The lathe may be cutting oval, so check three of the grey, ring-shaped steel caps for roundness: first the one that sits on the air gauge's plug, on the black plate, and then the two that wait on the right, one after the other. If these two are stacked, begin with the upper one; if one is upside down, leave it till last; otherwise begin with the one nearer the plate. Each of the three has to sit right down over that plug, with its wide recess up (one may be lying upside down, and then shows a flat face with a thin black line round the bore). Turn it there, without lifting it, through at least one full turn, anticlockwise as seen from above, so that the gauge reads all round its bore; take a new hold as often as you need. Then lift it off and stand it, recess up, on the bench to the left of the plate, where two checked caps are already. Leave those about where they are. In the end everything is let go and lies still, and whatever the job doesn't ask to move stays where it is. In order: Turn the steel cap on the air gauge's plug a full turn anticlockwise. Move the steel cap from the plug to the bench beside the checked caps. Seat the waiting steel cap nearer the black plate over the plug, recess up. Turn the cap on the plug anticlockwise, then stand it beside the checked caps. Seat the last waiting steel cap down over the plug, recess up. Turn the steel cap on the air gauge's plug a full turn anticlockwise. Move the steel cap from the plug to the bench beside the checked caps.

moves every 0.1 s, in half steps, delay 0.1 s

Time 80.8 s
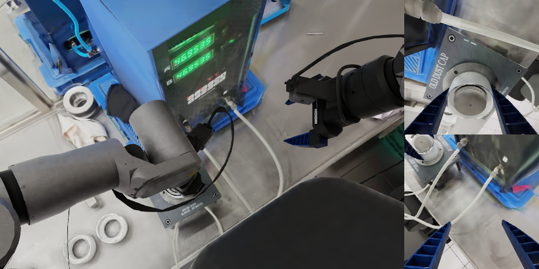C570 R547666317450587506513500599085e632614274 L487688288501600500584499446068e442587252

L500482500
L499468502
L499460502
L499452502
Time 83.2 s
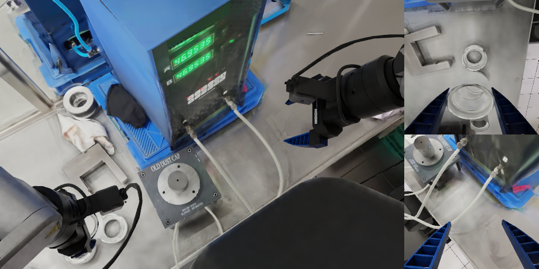C570 R547666317450587506513500599085e632614274 L437680263500600500547500412068e411583210

L433520501500514500490
L435520502500512500490
L435520502500512500490
L433522501500514500490
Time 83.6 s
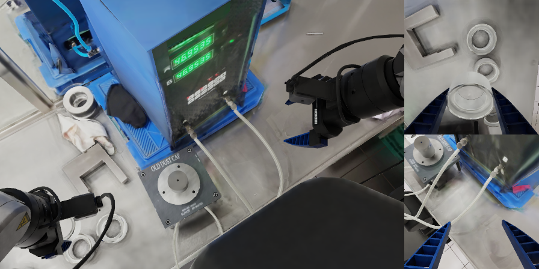C570 R547666317450587506513500599085e632614274 L422685263500600500535500406068e409586206

L435522502500512500490e493526492
L444534501500512500490e493532496
L451548502500514500490
L460550502500512500490
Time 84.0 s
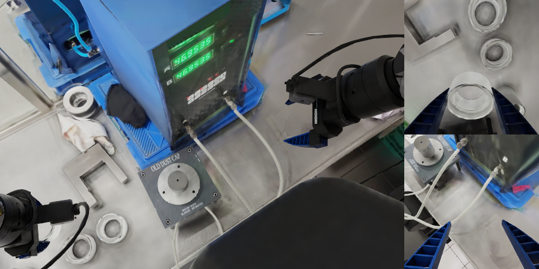C570 R547666317450587506513500599085e632614274 L409692263500600500524500403068e408591206

L477556501500512500490
L494566499500516500490
L499568497500514500490
L499554497500506500490
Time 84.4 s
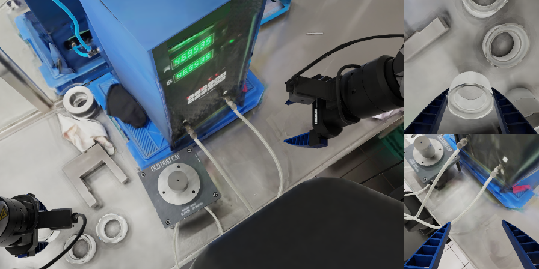C570 R547666317450587506513500599085e632614274 L407703264500600500515500401068e408597208

L498542499
L500528500
L500518500
L499510502
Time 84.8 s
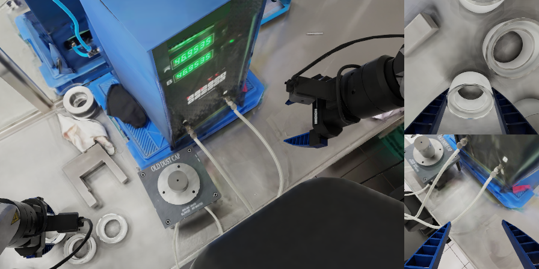C570 R547666317450587506513500599085e632614274 L407711263500600500513500401068e408602210

L499506502e499514497
L499502502500500500514e498512495
L501500503500500500511
L499498502500500500507
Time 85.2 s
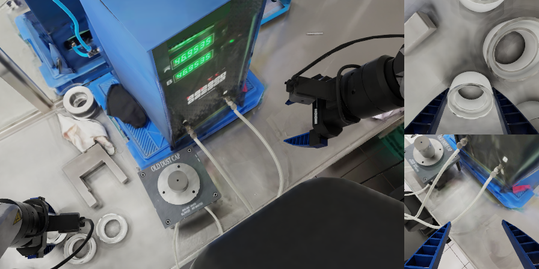C570 R547666317450587506513500599085e632614274 L406712264500600500513500401078e408603210

hold
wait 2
L500460500500500500508
L500420500500500500508
L498390508502502501505
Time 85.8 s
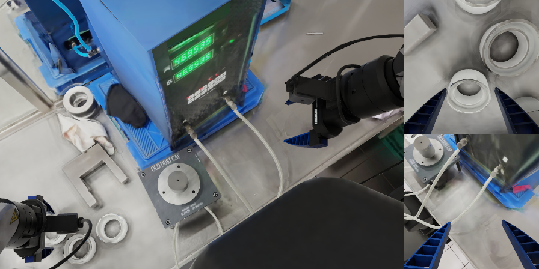C570 R547666317450587506513500599085e632614274 L407707262501600499513499401082e408601208

L499382506
L498378508
L498378508
L501426507
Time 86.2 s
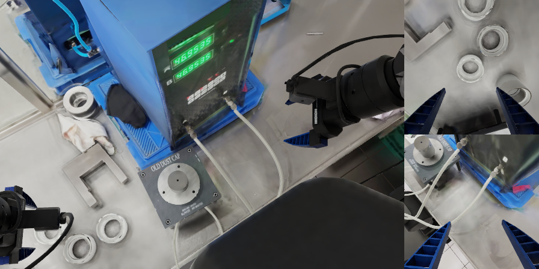C570 R547666317450587506513500599085e632614274 L406684263501600498513498401085e408590203

L501474507
hold
hold
hold
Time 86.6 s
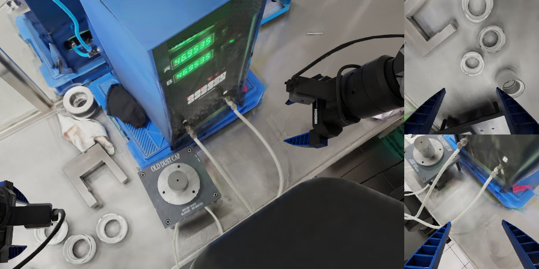C570 R547666317450587506513500599085e632614274 L406677263500600500512500401085e408587202

hold
hold
hold
hold
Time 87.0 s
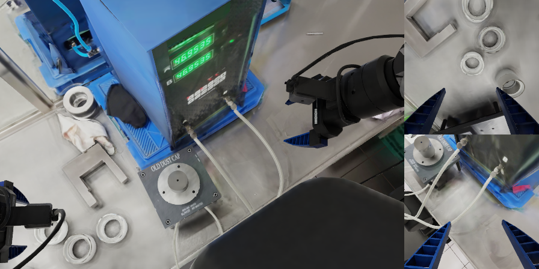C570 R547666317450587506513500599085e632614274 L406677263500600500512499401085e408587202

hold
hold
hold
hold
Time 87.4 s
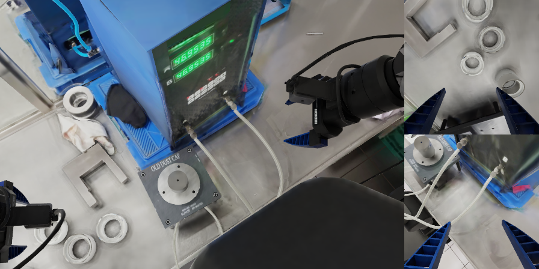C570 R547666317450587506513500599085e632614274 L406677263500600500512499401085e408587202

hold
hold
hold
hold
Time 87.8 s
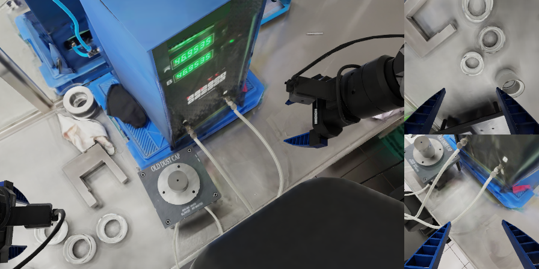C570 R547666317450587506513500599085e632614274 L406677263500600500512499401085e408587202

done
